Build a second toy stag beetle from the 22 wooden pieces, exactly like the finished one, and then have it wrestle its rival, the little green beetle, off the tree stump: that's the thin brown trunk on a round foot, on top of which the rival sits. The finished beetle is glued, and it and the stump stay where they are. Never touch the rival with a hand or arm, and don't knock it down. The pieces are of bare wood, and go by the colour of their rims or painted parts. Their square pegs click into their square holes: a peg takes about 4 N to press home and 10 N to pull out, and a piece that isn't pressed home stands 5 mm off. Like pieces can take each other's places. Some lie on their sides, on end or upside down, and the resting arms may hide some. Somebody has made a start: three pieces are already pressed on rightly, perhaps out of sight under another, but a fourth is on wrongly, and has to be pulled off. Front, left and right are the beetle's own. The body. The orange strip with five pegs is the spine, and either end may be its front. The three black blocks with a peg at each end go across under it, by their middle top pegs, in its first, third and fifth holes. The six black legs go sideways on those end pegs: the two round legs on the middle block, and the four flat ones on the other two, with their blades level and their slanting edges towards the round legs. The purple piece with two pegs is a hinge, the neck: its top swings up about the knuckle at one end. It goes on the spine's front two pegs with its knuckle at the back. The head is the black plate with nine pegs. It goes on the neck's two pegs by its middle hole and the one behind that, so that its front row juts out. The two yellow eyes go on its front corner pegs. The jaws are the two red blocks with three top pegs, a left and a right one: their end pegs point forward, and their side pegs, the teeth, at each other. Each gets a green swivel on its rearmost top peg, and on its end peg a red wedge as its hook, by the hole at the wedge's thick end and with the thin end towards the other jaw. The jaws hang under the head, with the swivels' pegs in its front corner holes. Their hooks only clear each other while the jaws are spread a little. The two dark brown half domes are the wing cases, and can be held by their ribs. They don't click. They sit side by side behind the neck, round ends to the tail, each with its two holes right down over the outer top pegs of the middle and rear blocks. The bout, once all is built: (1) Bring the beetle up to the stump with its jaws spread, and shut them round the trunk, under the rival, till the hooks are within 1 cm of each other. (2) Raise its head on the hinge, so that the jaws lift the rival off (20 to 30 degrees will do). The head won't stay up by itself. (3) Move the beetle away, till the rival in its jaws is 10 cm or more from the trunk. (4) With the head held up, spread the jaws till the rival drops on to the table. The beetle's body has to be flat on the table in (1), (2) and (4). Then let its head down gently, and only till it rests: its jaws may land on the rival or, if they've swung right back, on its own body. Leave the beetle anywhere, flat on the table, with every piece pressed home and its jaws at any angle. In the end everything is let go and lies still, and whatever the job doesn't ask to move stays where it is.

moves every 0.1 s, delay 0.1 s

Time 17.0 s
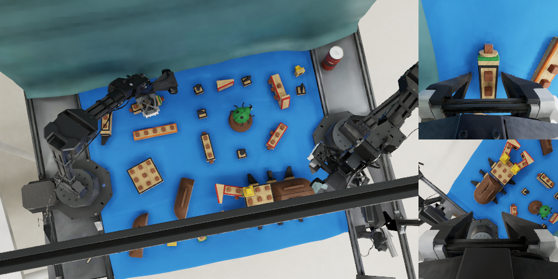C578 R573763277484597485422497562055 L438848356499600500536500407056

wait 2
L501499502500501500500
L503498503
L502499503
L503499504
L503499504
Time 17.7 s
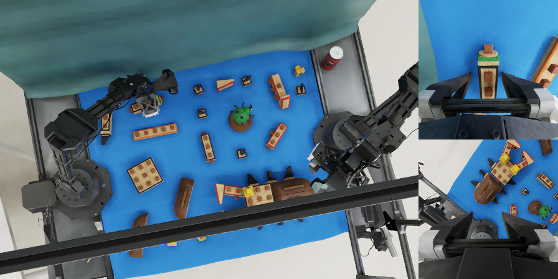C578 R573763277484597485422497562055 L438848356499600500535500407056

L502499503
L502498503
L502498503
L501499503
L502498504
L502499502
L502498503
L502498502
L501499502
L502499502
L503498503
L502499502
L502499503
L502499502
L503498503
L502497503
L501498502
L502498503
L502499503
L502499502
L502499502
L502498502
L502499503
L502498503
L502499502500500500460
L502499502500501501460
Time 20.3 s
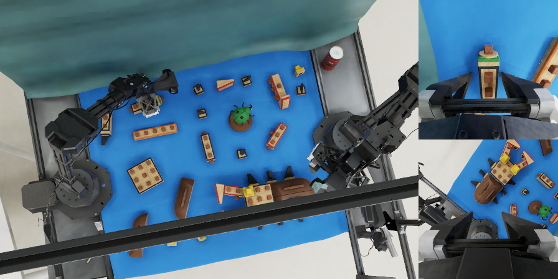C578 R573763277484597485422497562055 L439848356499600499535500407049

L502499503500500500460
L502498502501500500470
L503498503501500500470
L503498503501501500470
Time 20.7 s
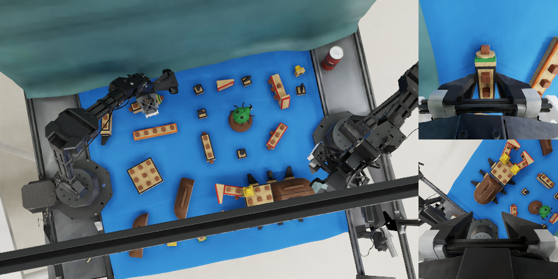C578 R573763277484597485422497562055 L438848356499600499535500406031

L503498503
L503499502
L503499503
L502498503
L503498502
L503499502
L503498503
L502499502
L503498502
L502499503
L503498503
L503499502
L503499502
L502498503
L502498502
L503498502
L502498502
L502498503
L503498502
L502500501
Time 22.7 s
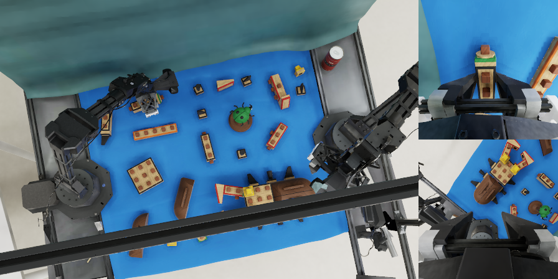C578 R573763277484597485422497562055 L439848356498600500535500406031

L502500500
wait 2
R494501502497511498500 L501488500
R487503505494522496500 L502475501
R480506509492532494500 L506461501502500499490
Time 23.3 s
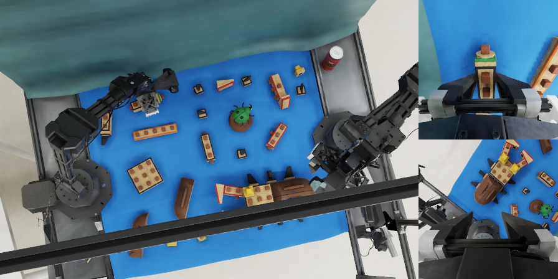C578 R572763277484597484426499567055 L439847357498600499535500406031

R477509511490536493500 L511452502505499497490
R475514514489540491500 L532453502511498494490
R474516516488542491500 L551459502516498491490
R473515518488543491500 L566461497518498488490
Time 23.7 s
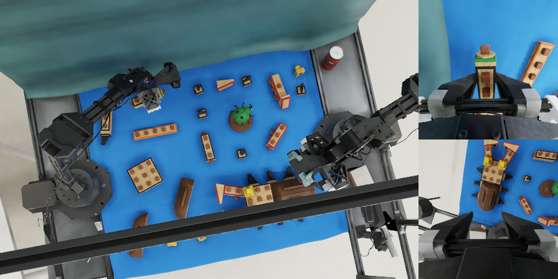C578 R564765281482596479464514592055 L444834357501600505538505408031

R474516519487543491500 L571460493518499485490
R475516521486543491500 L571457489517499483490
R475516523486543491500 L570455486516499481490
R475515525486543491500 L566455481513499480490
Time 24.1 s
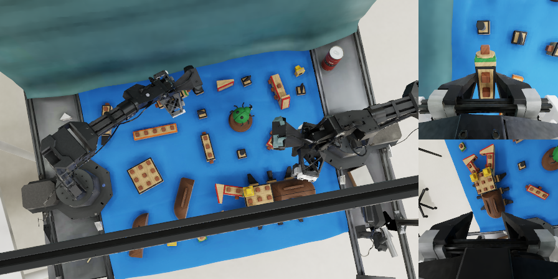C578 R554768287478594473519531593055 L468824354515596524542516411031

R477514526485543492500 L563455477512500480490
R478514529484543492500 L554457476509500481490
R478514530484543492500 L549459475508501482490
R479514533484542492500 L542461477506501483490
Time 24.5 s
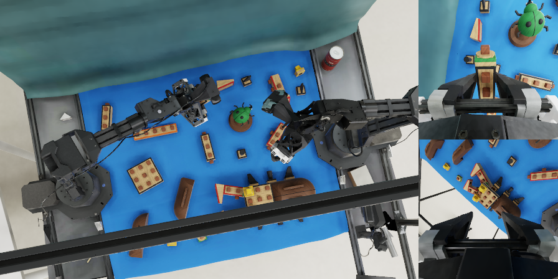C578 R545772296471591470566542562055 L489813346534588535546517413031

R481514533483542493500 L535464480505501485490
R482513537482542493500 L528467484504501487490
R482513538482542493500 L523469486503501488490
R484513540481542494500 L514476492503501491490
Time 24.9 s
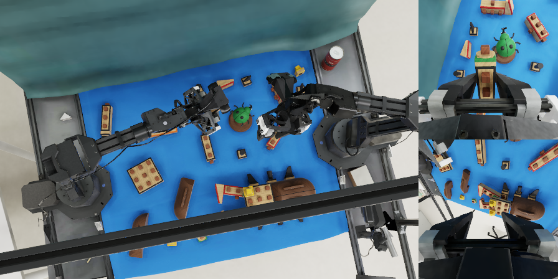C578 R537775309462587469590543511055 L500806339545581537548513413031

R486513541481542494500 L507481497502500494490
R487511543481542495500 L503484500502500496490
R489511544480541496500 L502487500502500497490
R490511545480540497500 L502485501502500496490
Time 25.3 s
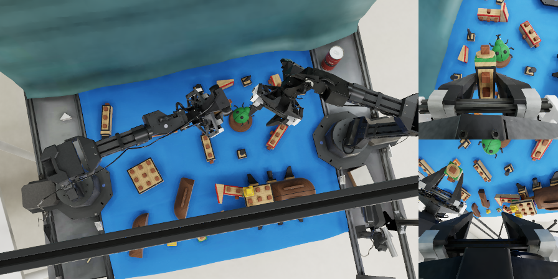C578 R531777324451583473582534455055 L502804337548579538548512413031

R491511547479540497500 L502487499501500497490
R481511540484531498500 L502487500502500497490
R471510532488522499500 L502487500502500497490
R465512516493511500500 L502487501502500496490
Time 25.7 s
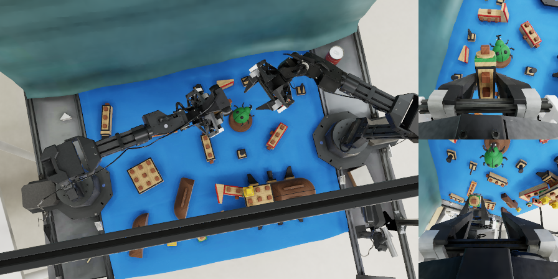C578 R525781340443579479554517418055 L502804338548579538548513413031

R465515506497504501500 L502487500501500497490
R472518496 L501488499501500497490
R478517492 L502487500501500497490
R488508494 L501487500502501497490
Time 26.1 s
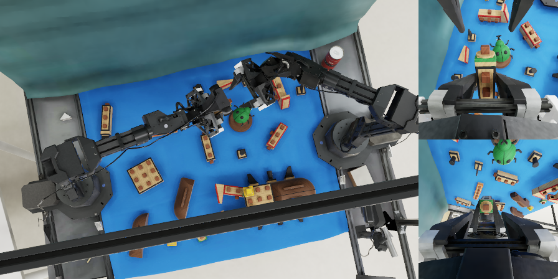C578 R514787342442579480549514414055 L502804338548579538548512413031

R495504497 L501489499501500497490
R500501498 L502486499502500497490
R501500497 L502487500502501497490
R501501496 L501488500502501497490
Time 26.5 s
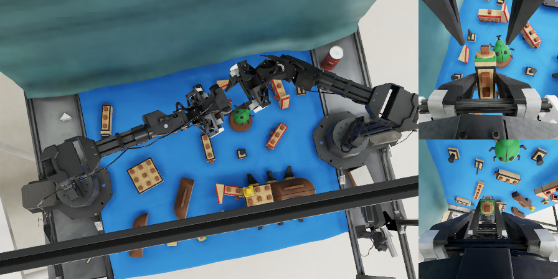C578 R512789342441578480549514414055 L502804338548579538548512413031

R501499497 L501487500501500497490
R501499497 L502488499501501497490
R501499497 L501488499501500497490
R501499497 L501488500502501497490
R501500497 L501488500502501497490
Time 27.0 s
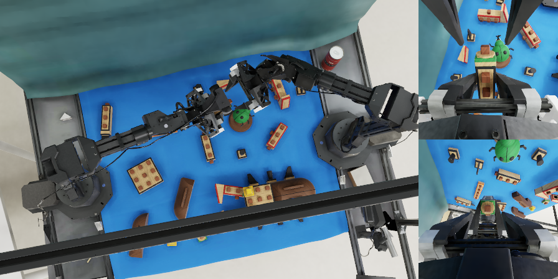C578 R512789342441578480549514414055 L502804337549579538548512413031

R501499497 L501488500502500497490
R501499497 L501488500502500498490
R501500497 L501488499502501498490
R501499497 L501487500502500497490
R501500497 L501489500501500497490
R501499497 L502488499501500497490
R501501497 L501488500501500497490
R501499497 L502487499502501497490
R501501498 L501488500502500497490
R501500497 L502488499502501497490
R501499497 L501487500502501497490
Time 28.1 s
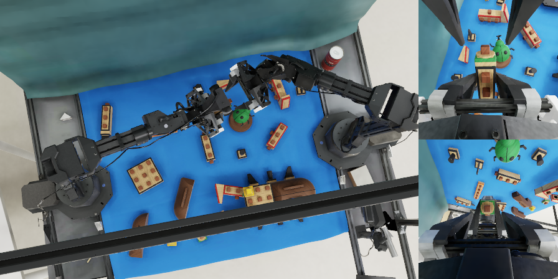C578 R512789342441578480549514414055 L502804338548579538548512413031

R502500497 L502487500501500497490
R502500497 L502488499502501497490
R501499498 L501488499502501497490
R501500498 L501488500501500497490
R502500497 L501488500501500497490
R501499498 L501489499501501497490
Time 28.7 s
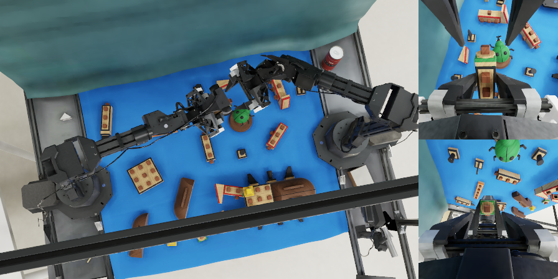C578 R512789342441578480548514414055 L502804337549579538548512413031

R501500500498499500500 L500488500502500497490
R501501502497498499500 L501489500
R500504501498498499500 L501488500502500498490
R499504500 L500489500
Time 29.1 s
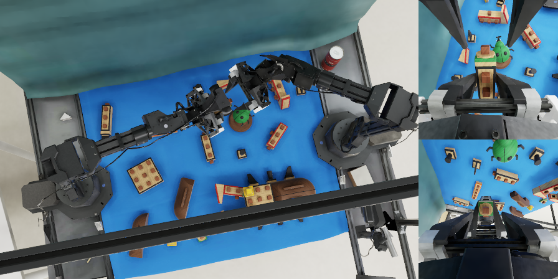C578 R512790341443579477550511414055 L502804338549578538548512413031

R498503500 L501489499
R498504497500499500500 L501490500501500497490
R498507497 L502489499501501497490
R497508495 L502488499501500497490
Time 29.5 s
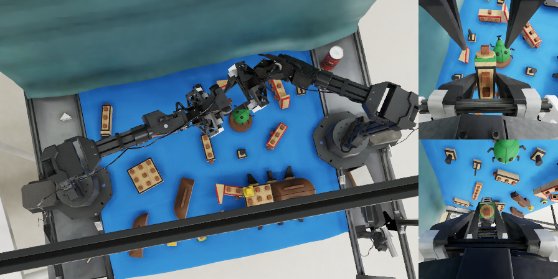C578 R511791342442578477550511414055 L502804338548579538548512413031

R498507496 L501488499501500497490
R498506496 L501489500502501497490
R497507496 L501488500502501497490
R498506496 L501490500
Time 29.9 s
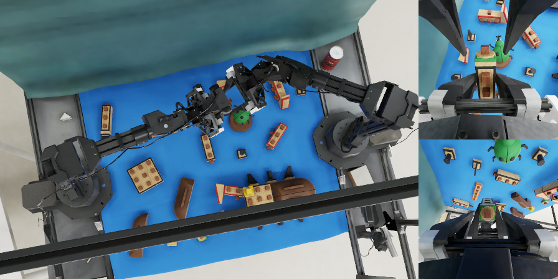C578 R510793341442578477550511414055 L502804337549578538548512413031

R498508495 L500490499
R498508497 L501489499
R498506496 L500489500
R499506496 L501488499
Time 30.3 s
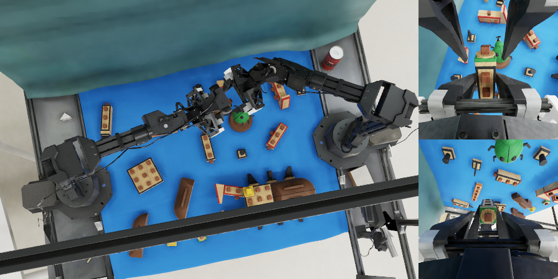C578 R508795341442578477550511414055 L503804337549578538548512413031

R500505497 L500490499
R500504497 L501488499502500497490
R502503497 L500488500502500497490
R502502497 L500489500
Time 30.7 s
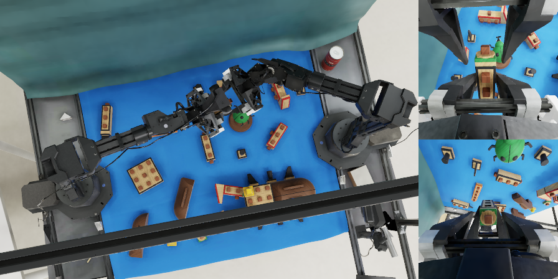C578 R507796341442578477550511414055 L503804338549578538548512413031

R502502496 L500490499
R502503497 L501489498
R502501497 L500490499
R502501498 L500490499
R501500498 L500490500
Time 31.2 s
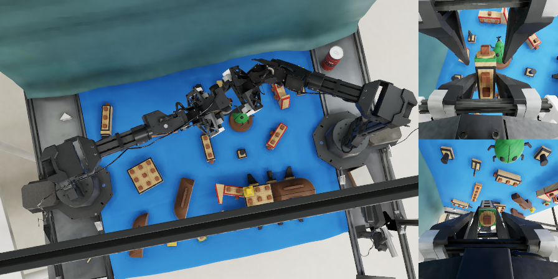C578 R507796340443578477550511414055 L503803338549578538548512413031

R502501498 L500490499
R502500498 L500490499
R502501499 L500492499
L500494499
L499494500
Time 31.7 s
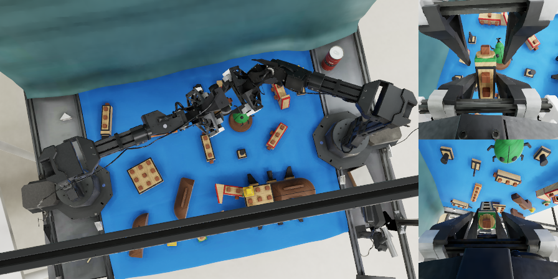C578 R507796340443579477550511414055 L503802338550578539548512413031

R501500498 L500494500
R502500498 L500494500
L500494499
L500494499
R500498499 L500494499
R501498500 L499494500
L500493499
L500494499
R501499498 L500493500
L500495499
L500494499
L500495500
R500498500501500500460 L500495499
R501498499501500500460 L500495500
